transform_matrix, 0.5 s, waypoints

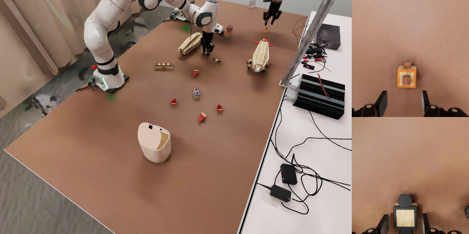R 403 49 20, 0 0 -100, 84 -55 0, 49. L 719 562 81, 0 0 -100, 78 62 0, 50. Camera 861 -1146 848, -33 52 -78, 87 50 -3
right matrix: 0.550 0.835 0.004 0.403 0.835 -0.550 -0.002 0.049 0.000 0.005 -1.000 0.020; gripper: 0.049
left matrix: -0.621 0.784 0.003 0.719 0.784 0.621 -0.004 0.562 -0.005 0.000 -1.000 0.081; gripper: 0.050

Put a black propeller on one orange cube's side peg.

right matrix: 0.557 0.831 0.007 0.406 0.831 -0.557 -0.002 0.054 0.002 0.007 -1.000 0.016; gripper: 0.050
left matrix: -0.620 0.785 0.003 0.719 0.785 0.620 -0.002 0.562 -0.003 0.001 -1.000 0.081
